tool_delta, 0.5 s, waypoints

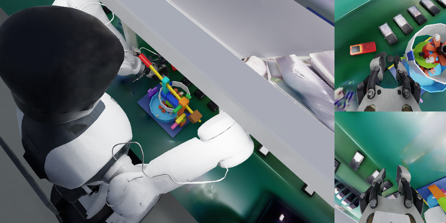R 284 1003 222, 16 92 -35, -99 15 -4, 30. L -7 1019 585, 78 61 12, 15 0 -99, 19. Camera 1131, 0 94 35, 100 0 0

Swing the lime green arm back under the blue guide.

R500500500500500500501 L469519453523499484481
